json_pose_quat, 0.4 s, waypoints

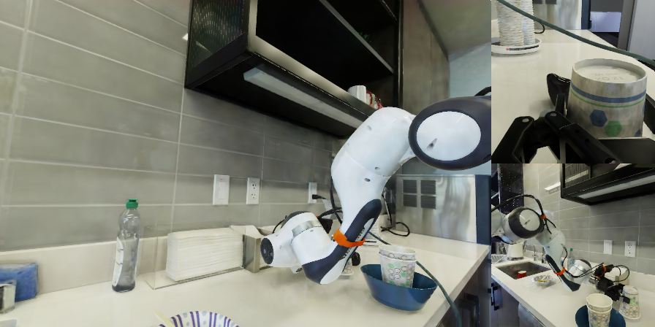R 650 -289 87, -11 -99 -7, -99 10 3, 69. Camera 235 532 289, 76 -65 8, -65 -75 7
{"arm": {"position": [0.650, -0.289, 0.087], "rotation": [0.513, 0.498, -0.537, 0.448], "gripper": 0.069}}

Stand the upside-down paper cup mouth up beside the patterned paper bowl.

{"arm": {"position": [0.647, -0.288, 0.124], "rotation": [0.514, 0.497, -0.536, 0.448]}}
